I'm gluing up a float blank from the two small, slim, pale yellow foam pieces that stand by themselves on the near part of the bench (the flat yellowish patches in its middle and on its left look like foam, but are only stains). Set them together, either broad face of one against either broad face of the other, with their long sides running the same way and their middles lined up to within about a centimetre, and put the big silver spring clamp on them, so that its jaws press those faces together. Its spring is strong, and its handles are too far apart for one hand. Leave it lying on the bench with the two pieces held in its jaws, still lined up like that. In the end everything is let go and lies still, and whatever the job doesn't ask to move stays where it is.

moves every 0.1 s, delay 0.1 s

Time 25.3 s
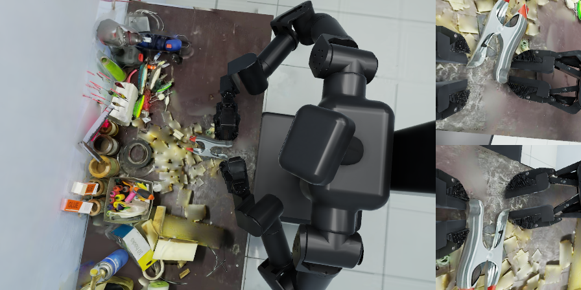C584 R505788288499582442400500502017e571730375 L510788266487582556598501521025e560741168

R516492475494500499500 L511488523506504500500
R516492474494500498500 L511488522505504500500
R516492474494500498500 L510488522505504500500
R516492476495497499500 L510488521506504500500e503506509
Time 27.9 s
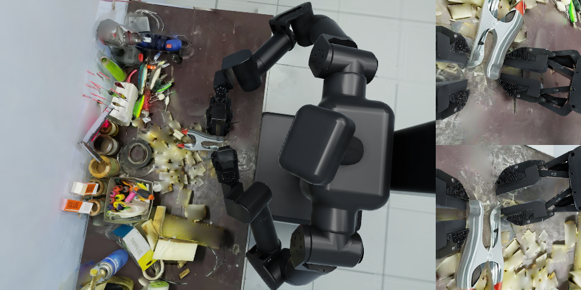C584 R496788293494581442400499509017e570730374 L501788276489581557598500520025e550745178

R507493482495495499500 L503487521505504501500e500504511
R508493481495495498500 L504487520505504500500e500504511
R508494481495495498500 L503488521505504500500
R506494481494496499500 L502488521505504501500
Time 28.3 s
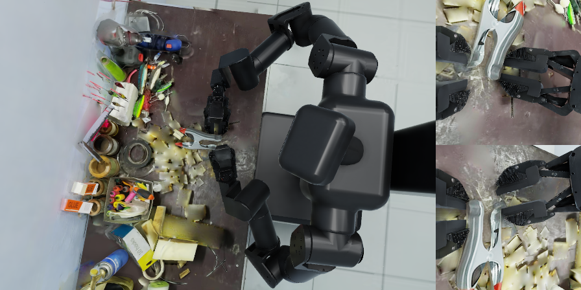C584 R494788294495582442400500509017e568730374 L499788277488581557598500520025e549746180

R507494481494496499500 L503488520505504501500
R509494480495496499500 L505488519505505501500
R511493479495495499500 L507488519505505501500
R511493479495495499500 L507487518505504501500
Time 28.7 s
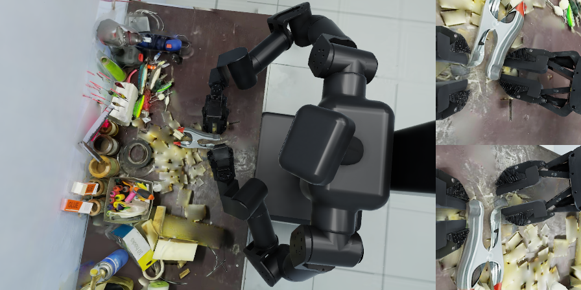C584 R493788295494581442400500509017e568730374 L498788277488581557598500520025e548746181

R511494478495495499500 L508488518505504501500
R512494478495495499500 L508488518505504500500
R512494478495495499500 L508487518505505500500
R512493478495495499500 L508487518505505500500
